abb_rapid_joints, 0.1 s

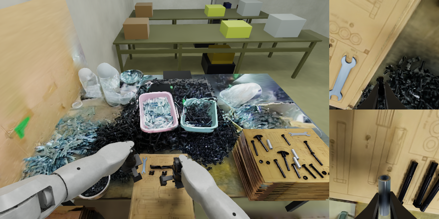R joints -18 -6 37 69 73 -20 81, 528 -10 55, 0 -1 -100, 98 21 0, 14. L joints 47 37 -80 -64 -43 -25 56, 601 249 60, 2 2 -100, -48 87 1, 8. Torso joints -162. Base. Camera 157 59 920, 74 2 -67, 1 -100 -1
T_ROB_R: MoveAbsJ [-18.2,-5.9,36.8,69.2,72.6,-19.6,80.8], vmax, fine, tool0;
T_ROB_R: g_MoveTo 13.5;
T_ROB_L: MoveAbsJ [47.4,37.2,-80.4,-63.8,-42.7,-25.3,56.0], vmax, fine, tool0;
T_ROB_L: g_MoveTo 7.9;
Set_torso [-161.7];
Set_base [0.0,0.0,0.0];

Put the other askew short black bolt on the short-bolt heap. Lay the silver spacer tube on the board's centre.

T_ROB_R: MoveAbsJ [-20.2,-3.9,39.2,65.7,72.6,-15.7,79.8], vmax, fine, tool0;
T_ROB_R: g_MoveTo 0.0;
T_ROB_L: MoveAbsJ [48.1,37.2,-79.7,-59.9,-42.1,-27.0,54.8], vmax, fine, tool0;
T_ROB_L: g_MoveTo 0.0;
Set_base [-0.1,0.2,0.0];
